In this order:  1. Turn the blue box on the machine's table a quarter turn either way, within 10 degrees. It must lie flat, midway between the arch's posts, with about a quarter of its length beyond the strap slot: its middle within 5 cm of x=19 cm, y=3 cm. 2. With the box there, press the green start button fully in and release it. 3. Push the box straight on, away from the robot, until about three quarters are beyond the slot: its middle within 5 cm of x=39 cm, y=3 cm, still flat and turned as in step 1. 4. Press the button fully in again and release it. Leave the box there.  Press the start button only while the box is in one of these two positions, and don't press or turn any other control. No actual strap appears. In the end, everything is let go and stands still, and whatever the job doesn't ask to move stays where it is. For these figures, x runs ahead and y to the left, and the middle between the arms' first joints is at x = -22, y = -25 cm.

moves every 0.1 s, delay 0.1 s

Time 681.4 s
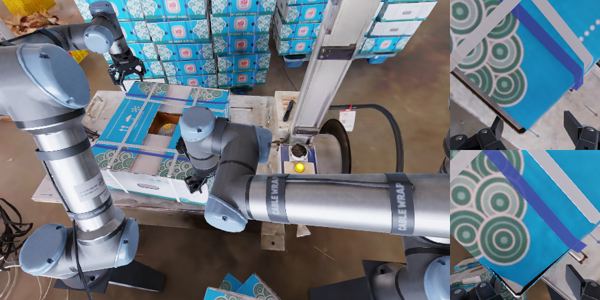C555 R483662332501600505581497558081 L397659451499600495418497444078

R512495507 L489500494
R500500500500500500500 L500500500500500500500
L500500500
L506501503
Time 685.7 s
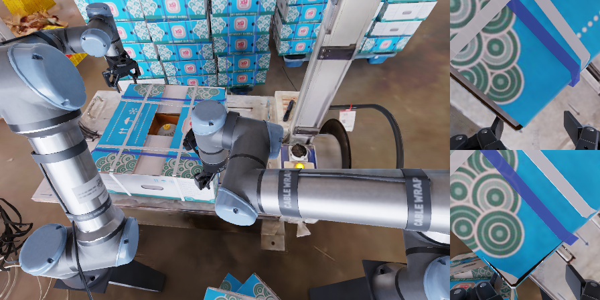C555 R489661335501600505577496563081 L390659447493600496422492437078

R511495508501498500500 L490498493500497500500
R511495508 L490498493
R511495508501498500500 L490498493500497500500
R511495508 L490498493
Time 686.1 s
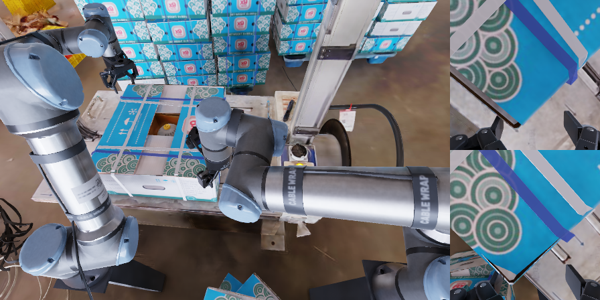C555 R491660336501600505576496565081 L389659446493600496424492436078

R511495508500497500500 L490498493499497501500
R511495508 L490498493
R511495508 L490498492499497501500
R511495508500498500500 L490499492
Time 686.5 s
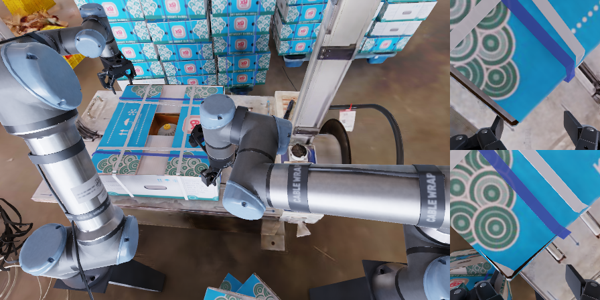C555 R494659337501600505574496567081 L386659445493600495425492434078

R509496506 L491499493
R509496506 L492499494
R508496506501498500500 L492499494500498500500
R508496506 L493499494
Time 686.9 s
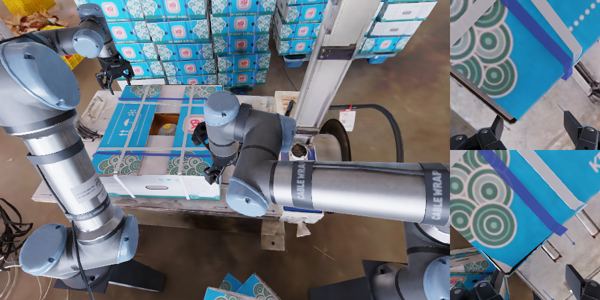C555 R496659338501600505573496568081 L385658444493600495426491433078

R507496506 L493499494
R507496506 L493499494
R507496506 L493499494500498500500
R506497505500499501500 L494499495
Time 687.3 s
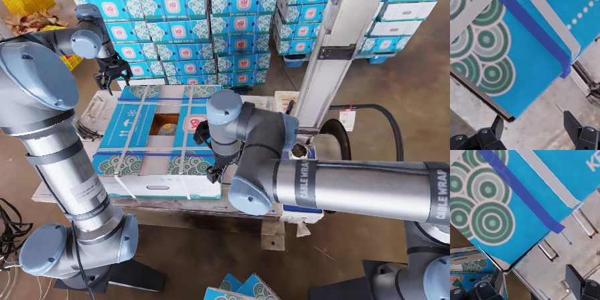C555 R497658339501600505572496569081 L383658443493600495427492432078

R506497505 L495499495
R505497505 L495499495
R505497505 L495499496
R505497505 L495499496499499500500
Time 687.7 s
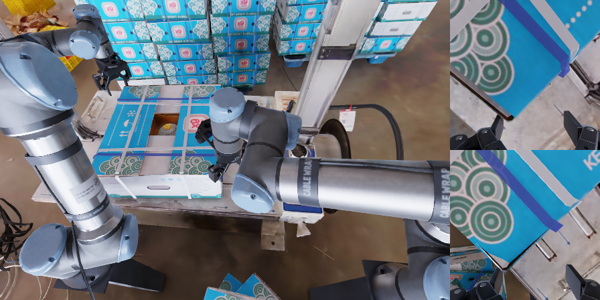C555 R498658339500600505572497569081 L382658443493600495428492431078

R505497505501499500500 L495499496
R504497504 L496499496
R503495501 L496497499
R503494498 L497495502
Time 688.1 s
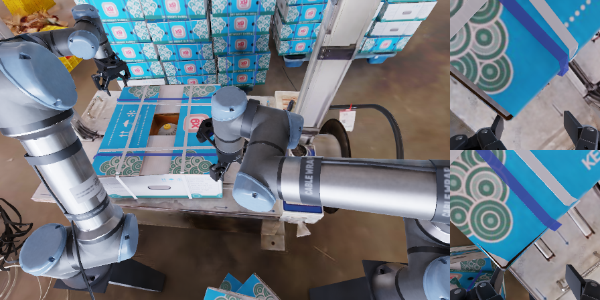C555 R499657340500600505571497570081 L382658442494600495428492431078

R502494498 L497495502
R501495498 L498496502
R501497498 L499498502
R501498498
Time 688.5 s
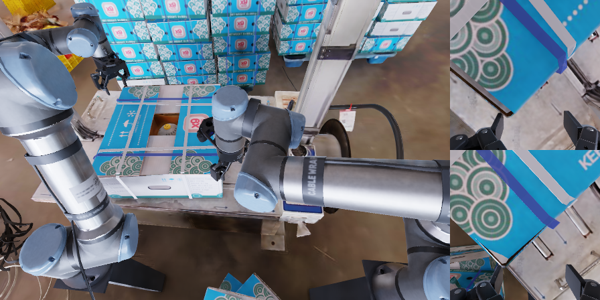C555 R500656340500600506571496570081 L381657443493600495428491431078

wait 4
R496503499 L503501501500499501500
R491507498 L506502501500499502500
R486511497 L510503502500499503500
R482514497 L513504503500500503500
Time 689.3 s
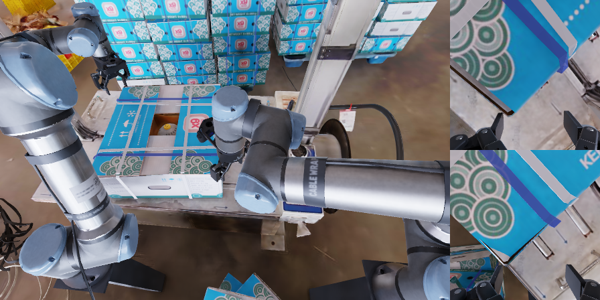C555 R499656339500600506571496570081 L382657443493600494429491431078

R482514497 L513504504500500503500
R481515498 L514504503500500504500
R481515498 L514505502500500504500
R480516499 L514505502501500504500
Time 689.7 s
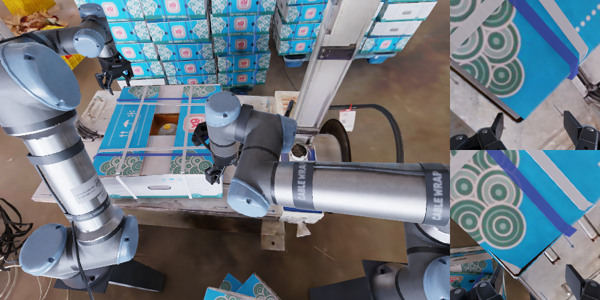C555 R495659339500600506571496570081 L385658443490599494429489430078

R480516499 L514505501501500504500
R485512501 L510504499500500503500
R490508503 L507503497
R495504504 L503501495
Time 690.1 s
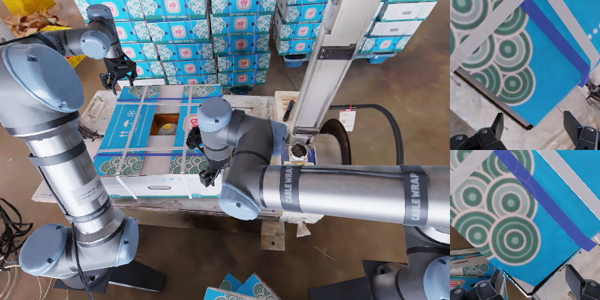C555 R491663338500600506571496570081 L388659444487599495430487430078

R498501505 L501500495
R500500505 L499500494
R502500505 L498499495
R503500505500499500500 L497498495
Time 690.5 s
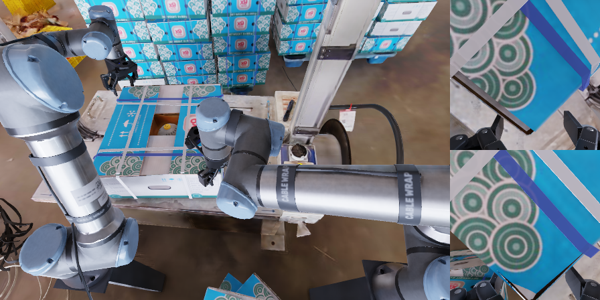C555 R490663339500600506571496570081 L388659443486599494430486430078

R504499504 L496498496500499500500
R505499504 L496498496
R505498504500498500500 L496499496
R506498504 L496499496501498500500
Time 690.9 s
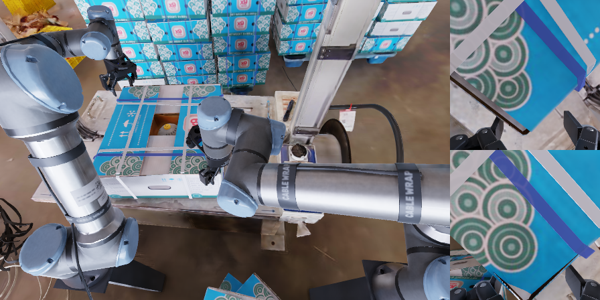C555 R491663340500600506571496571081 L387659442486599494430486430078

R506498505 L495499496
R507498505 L494499495
R508497506500498500500 L494499494500498500500
R508497507 L493499494
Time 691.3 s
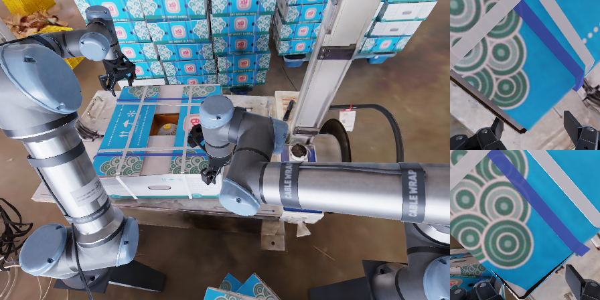C555 R492663340500600505570496572081 L386659442486599495431487429078

R509497507 L493499493499498500500
R509497508500498500500 L492499493499497500500
R510496508 L492499492
R510496509500498500500 L492499492
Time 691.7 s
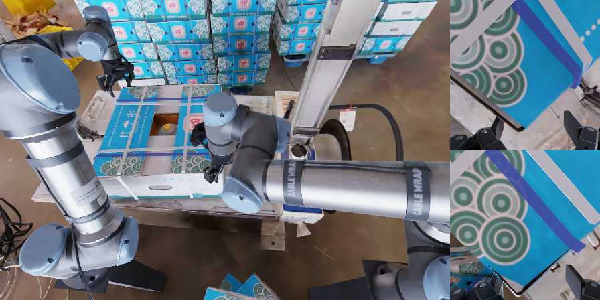C555 R494662341500600505568497573081 L385659441486599495432487428078

R510496509 L492499492500497500500
R510496509500498500500 L492499492
R510496509501498500500 L492499492
R510496510501497500500 L492499492500497500500
